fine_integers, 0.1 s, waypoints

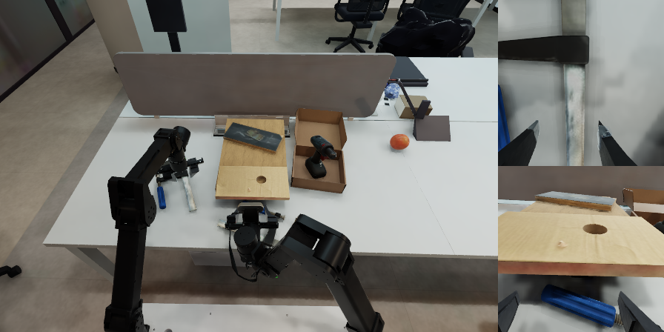R 373 -8 70, 99 -1 -14, -1 -100 3, 87. L 508 259 67, 16 6 -99, 35 -94 0, 53. Camera -100 -12 826, 66 2 -75, 2 -100 -1
37285,-798,7000,23532,172,20400,8680,50784,25933,6652,-30460,-5564,-2590,5299

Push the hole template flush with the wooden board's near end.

39575,-805,7137,23721,253,20297,8774,51260,25962,4711,-30485,-5662,-2512,5182
